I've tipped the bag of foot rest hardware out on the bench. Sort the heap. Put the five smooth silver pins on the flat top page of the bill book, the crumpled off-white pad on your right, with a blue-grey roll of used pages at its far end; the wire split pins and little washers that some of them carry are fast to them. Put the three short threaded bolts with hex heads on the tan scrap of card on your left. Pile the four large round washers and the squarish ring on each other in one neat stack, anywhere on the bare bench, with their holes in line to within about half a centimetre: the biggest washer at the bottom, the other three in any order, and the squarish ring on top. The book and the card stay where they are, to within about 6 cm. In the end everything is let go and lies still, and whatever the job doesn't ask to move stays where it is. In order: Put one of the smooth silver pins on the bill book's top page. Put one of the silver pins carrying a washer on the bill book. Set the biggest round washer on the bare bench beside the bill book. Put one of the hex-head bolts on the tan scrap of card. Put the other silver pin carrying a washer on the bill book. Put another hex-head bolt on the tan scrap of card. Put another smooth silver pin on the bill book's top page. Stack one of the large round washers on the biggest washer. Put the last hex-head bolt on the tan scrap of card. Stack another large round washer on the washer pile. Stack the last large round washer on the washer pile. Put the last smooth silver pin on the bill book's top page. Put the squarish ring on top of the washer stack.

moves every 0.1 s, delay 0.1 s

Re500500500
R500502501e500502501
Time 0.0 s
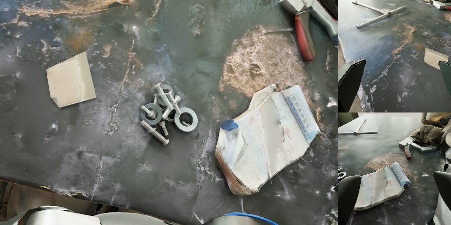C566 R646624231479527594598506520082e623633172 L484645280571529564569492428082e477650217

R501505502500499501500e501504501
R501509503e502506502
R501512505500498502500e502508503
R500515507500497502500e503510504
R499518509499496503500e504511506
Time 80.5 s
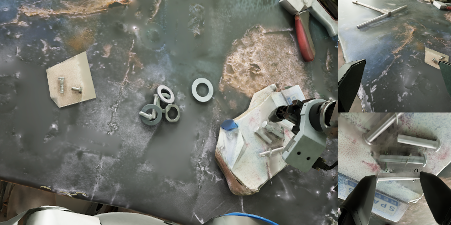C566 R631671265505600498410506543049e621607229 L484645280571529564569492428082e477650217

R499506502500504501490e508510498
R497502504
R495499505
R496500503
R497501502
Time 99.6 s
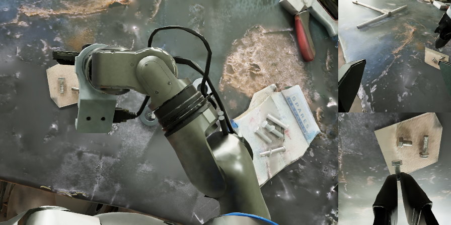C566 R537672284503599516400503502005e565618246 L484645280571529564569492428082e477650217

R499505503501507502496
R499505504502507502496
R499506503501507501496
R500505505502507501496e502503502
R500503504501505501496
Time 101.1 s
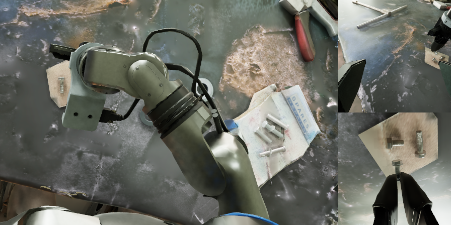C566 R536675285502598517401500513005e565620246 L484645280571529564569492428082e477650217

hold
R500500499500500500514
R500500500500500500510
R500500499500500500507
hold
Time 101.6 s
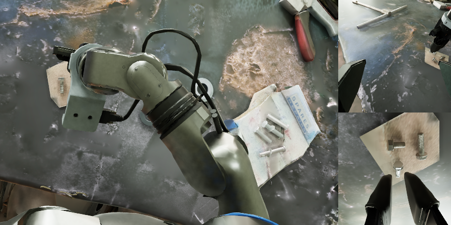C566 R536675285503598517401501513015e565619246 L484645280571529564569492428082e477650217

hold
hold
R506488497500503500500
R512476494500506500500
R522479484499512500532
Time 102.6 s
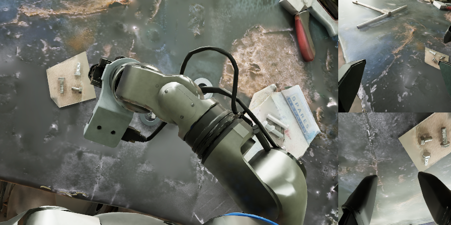C566 R550666278507598518406500535046e573600240 L484645280571529564569492428082e477650217

R527506481498513499500
R525505482498512499500e517490494
R526502483499513499500e520490495
R517503487499508499500
R514506489499505498500
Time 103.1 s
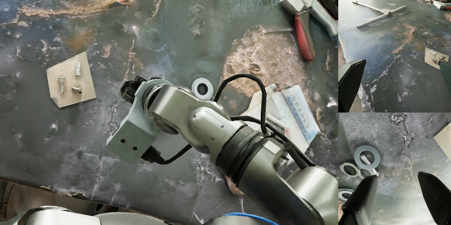C566 R560667270510598514415501553046e579593236 L484645280571529564569492428082e477650217

R512506492500504499500
R512505492500504499500
R511505493500504499500
R509505494499504499500e510501503
R508505495499503499500e511502505
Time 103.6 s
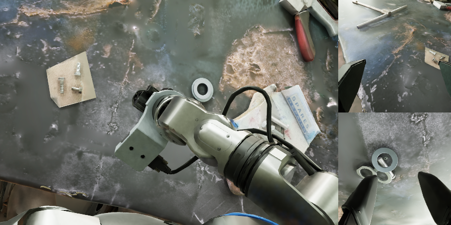C566 R564669268511598514418501558046e581592235 L484645280571529564569492428082e477650217

R506504495500502500500
R505503495500501499500
R505503495
R504502496500501499500
R503502498
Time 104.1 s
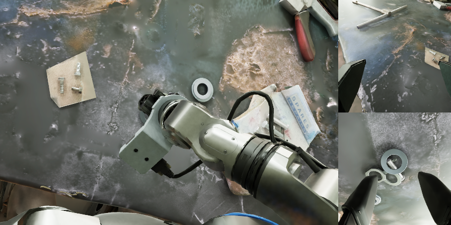C566 R567669266512598514420501561046e584592235 L484645280571529564569492428082e477650217

R502502498e505502503
R500502498e505503504
R499502498
R500501499
hold
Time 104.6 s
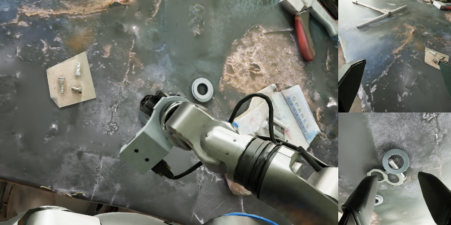C566 R567670266512598514422501562046e585593236 L484645280571529564569492428082e477650217

hold
hold
hold
hold
hold
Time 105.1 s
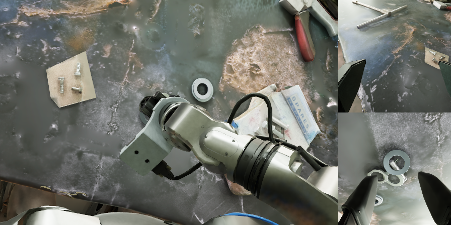C566 R567670266513598514421502561046e585593237 L484645280571529564569492428082e477650217

R501510501501500502500
R501521502502499504500
R502524503502499503500
R503521503
R502510503
R502503502
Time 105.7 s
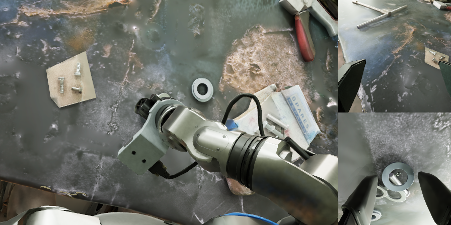C566 R567678266509599514420498560046e585596239 L484645280571529564569492428082e477650217

R501499501
R501498501
R501498501501501499460
R501498501501501499460
R500499500501501499464
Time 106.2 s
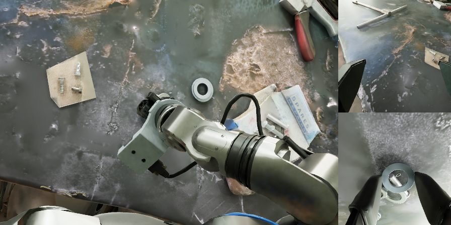C566 R567678266509598515420498560037e585596240 L484645280571529564569492428082e477650217

R500499500500500500464
R500500499500500500464
R500494500
R500490500
R500481499
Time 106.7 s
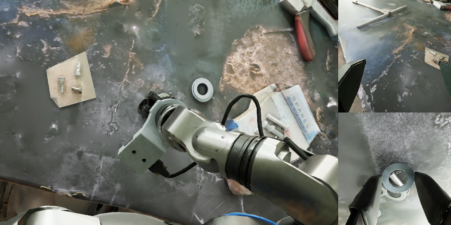C566 R568676267510598516420498560037e585595239 L484645280571529564569492428082e477650217

R499476499
R498482500
R498493500e506500499
Re505502502
hold
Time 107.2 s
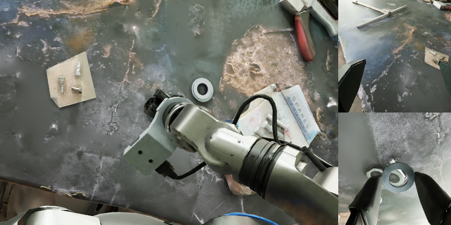C566 R567670266509598515421498561037e587593236 L484645280571529564569492428082e477650217

hold
hold
hold
hold
hold
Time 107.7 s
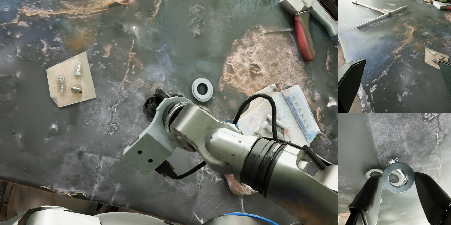C566 R567670266509598515420498560037e589594237 L484645280571529564569492428082e477650217

R511500505496506503490
R521500510492512506490
R530500513490516508490
R531500514490516508490
R531499514491517509490
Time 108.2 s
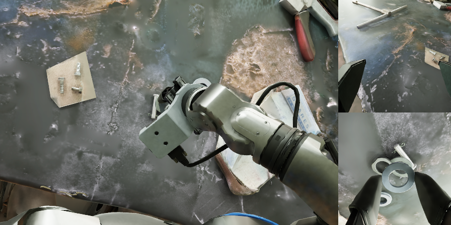C566 R576670270502600504433499574037e597597238 L484645280571529564569492428082e477650217

R530499515491517510490
R527499514492515510490
R522499512494513509490
R516498510496510508490
R508498506498506505490e512510501
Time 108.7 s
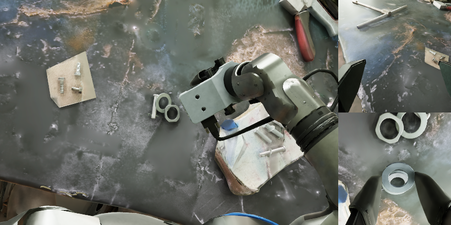C566 R588671275490599493451501587037e607604240 L484645280571529564569492428082e477650217

R504501504498505505490e510511501
R501503504499504504490
R501503505500503504490
R500503505500502503490
R499502504500502504490
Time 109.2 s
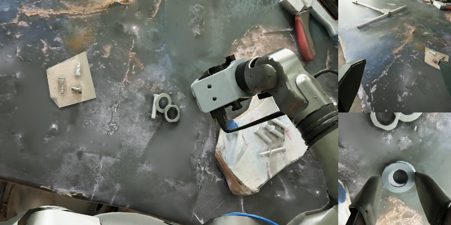C566 R591674276484598491459502591037e611608241 L484645280571529564569492428082e477650217

R499502504500502503490
R498502503500501503490
R498501503500502504490
R497500502500501504490
R496498502500500503490
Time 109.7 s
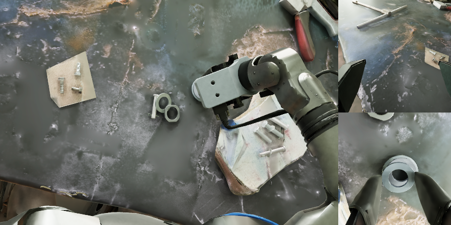C566 R592676277481598491462502593037e612610242 L484645280571529564569492428082e477650217

R495497501
R494497501
R493497500
R493497500
R494498500
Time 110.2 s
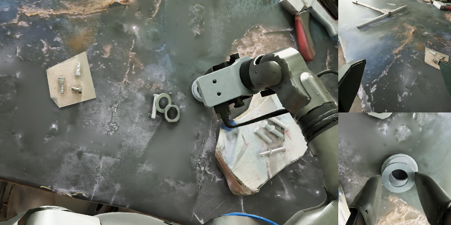C566 R592676277480598490462502593037e612610242 L484645280571529564569492428082e477650217

R496498501
R498498501
hold
hold
hold
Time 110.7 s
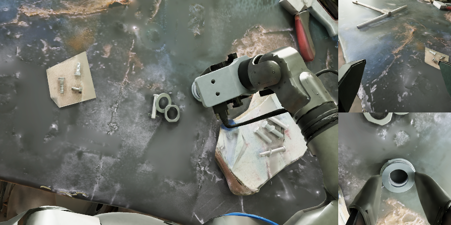C566 R591676277480597490461501592037e612610242 L484645280571529564569492428082e477650217

hold
R500502500
R500504500
R500504500500500500514
R501503500500500500509
R502502500500500500507
R502502499
R502503499
R502503499
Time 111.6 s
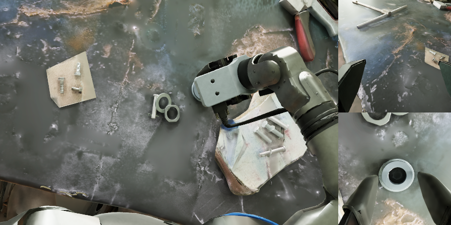C566 R591676278479597491461500592045e611610241 L484645280571529564569492428082e477650217

R498492498500505500500
R494481498501509501500
R488477497503515503469
R483481495503519505469
R478488494504521506481
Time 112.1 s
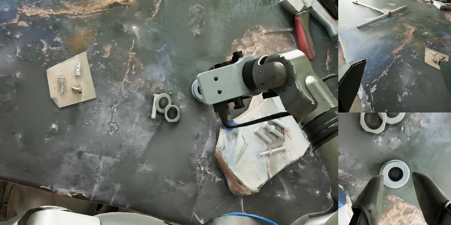C566 R588669277476597498474496597017e611605239 L484645280571529564569492428082e477650217

R476493493504522505500
R477497493504521504500
R480499493503519503500
R483501494503516503500
R486503495502512502500
